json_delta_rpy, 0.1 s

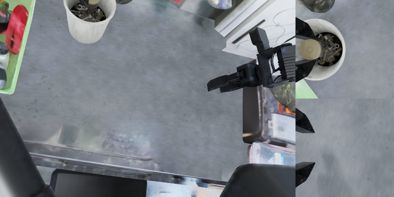R 428 -206 73, -6 30 -95, 20 -93 -30, 59. L 571 248 175, -1 1 -100, -79 61 1, 42. Camera 109 226 780, 30 -26 -92, 11 -95 30

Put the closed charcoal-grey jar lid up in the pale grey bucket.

{"right": {"grip": 0.58}, "left": {"position": {"x": -0.7, "y": 0.2, "z": -14.0}, "grip": 0.00}}
